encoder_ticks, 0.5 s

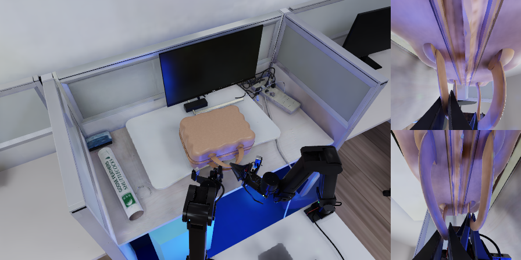R joints 60 105 26 82 37 89, 295 -7 95, 93 38 1, -1 4 -100, 8. L joints -35 103 24 74 10 -86, 326 29 53, 69 -72 -13, 9 -9 99, 7. Camera -192 401 1092, 57 -28 -77, -44 -90 0
2726,3240,2348,2985,2471,3065,8,1650,3224,2325,2885,2160,1067,7

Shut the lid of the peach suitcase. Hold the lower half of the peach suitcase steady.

2721,3300,2334,3028,2471,3069,2,1649,3223,2323,2881,2157,1067,0
